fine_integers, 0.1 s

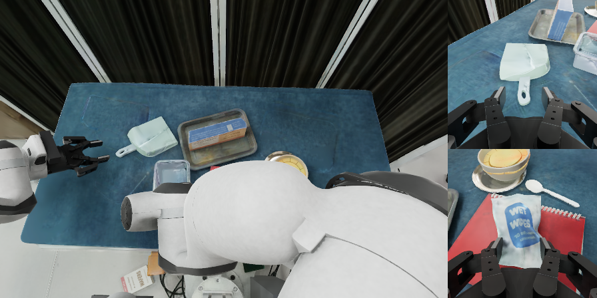R 327 -37 53, 23 -65 -72, -96 -26 -7, 49. L 473 364 81, 45 -68 -57, -84 -55 0, 50. Camera 178 -24 843, 38 -1 -93, 2 -100 1
32658,-3735,5298,20403,-16026,8737,4890,47337,36402,8106,21600,-11655,11283,4968

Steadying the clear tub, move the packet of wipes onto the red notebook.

32643,-3606,5088,20427,-16006,8735,8002,47333,36387,8090,21600,-11648,11274,5015
